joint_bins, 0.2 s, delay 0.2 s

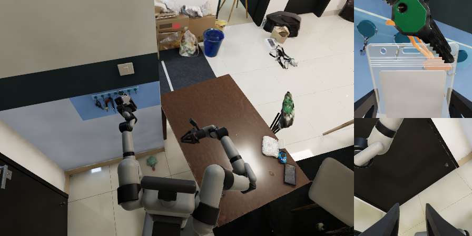R joints -18 42 -22 -109 35 44 -81, 394 -37 300, -31 92 -25, 80 10 -60, 26. L joints -5 6 18 -103 30 28 12, 636 350 314, 94 25 -22, 31 -88 36, 66. Camera -199 -30 1406, 56 3 -83, 8 -100 2

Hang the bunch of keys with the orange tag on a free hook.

128 128 128 128 128 128 128 77 128 128 128 128 128 128 128 157
